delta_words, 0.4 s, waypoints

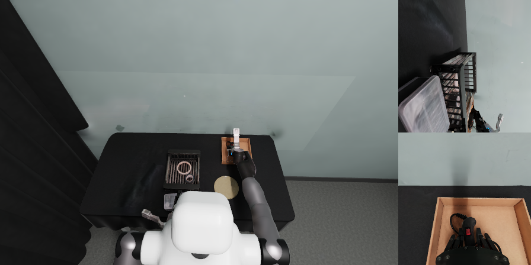R 241 1178 839, 3 65 76, 100 1 -5, 24. L -103 1115 458, 10 28 96, 3 -96 28, 21. Camera 1234, 0 78 63, 100 -1 0

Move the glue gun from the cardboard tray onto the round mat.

R right 2 up 82 near 21 tipaway 1 tipright 1 close 24 L right 0 tipaway 0 close 1
